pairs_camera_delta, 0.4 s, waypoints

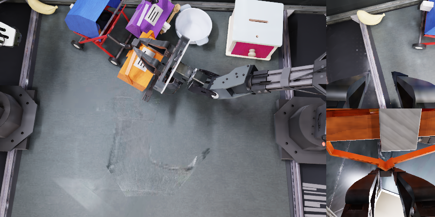R -59 -156 751, -88 -48 -3, -46 86 -23, 20. L -426 -204 856, 12 -21 97, 96 28 -6, 33. Camera 939, 1 -26 -97

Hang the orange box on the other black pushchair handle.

R: position x=-7 y=-5 z=+2 rotation rx=-0.2 ry=+0.1 rz=+0.3 grip=-20 | L: position x=+0 y=+0 z=+0 grip=+1
